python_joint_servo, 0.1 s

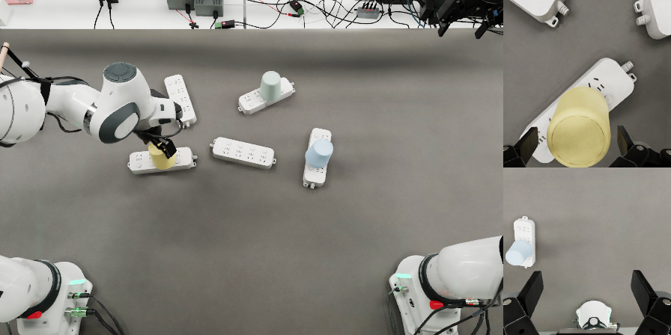R joints 1 -1 -2 -98 0 94 4, 538 -531 427, -6 2 -100, -7 -100 -1, 88. L joints -19 9 -14 -139 0 145 3, 400 261 96, -5 0 -100, -58 -81 3, 88. Camera -63 -3 1034, 39 -3 -92, -2 -100 2
right.servo_j([0.013, -0.018, -0.042, -1.707, 0.003, 1.634, 0.063])
right.gripper.move(0.088)
left.servo_j([-0.326, 0.152, -0.237, -2.431, 0.005, 2.539, 0.050])
left.gripper.move(0.088)

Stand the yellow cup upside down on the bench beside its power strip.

left.servo_j([-0.329, 0.176, -0.235, -2.419, 0.008, 2.545, 0.041])
